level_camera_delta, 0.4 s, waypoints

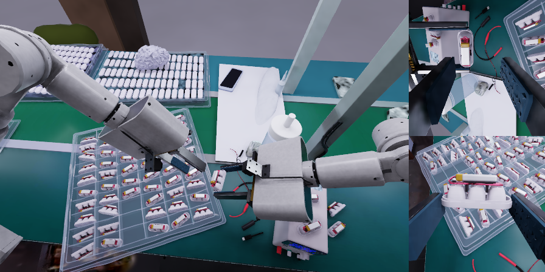R 42 429 158, -77 62 15, 26 9 96, 61. L -31 381 174, 63 76 -15, -74 65 17, 42. Camera 635, -1 83 56, 100 1 0

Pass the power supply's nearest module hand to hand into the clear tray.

R482502510513493506484 L501502499500500500501
